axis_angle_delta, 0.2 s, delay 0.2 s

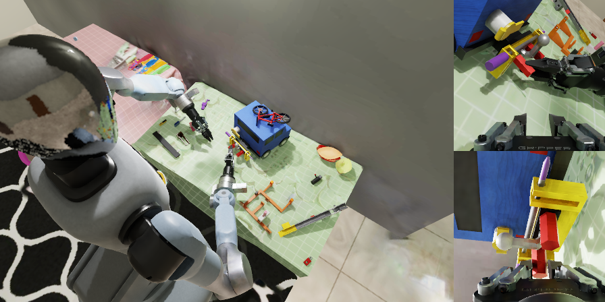R 537 66 45, 81 58 -11, -2 -16 -99, 19. L 499 170 65, -8 -85 -53, -79 -27 55, 27. Camera -15 -393 1122, 41 36 -84, 67 -75 0

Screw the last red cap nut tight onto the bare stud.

right position: -0.1 0.3 0.2; rotation: 0.06 0.08 -0.99 0.5; gripper: 3.2
left position: 0.0 0.0 0.0; rotation: 0.81 -0.31 -0.49 0.1; gripper: 2.7
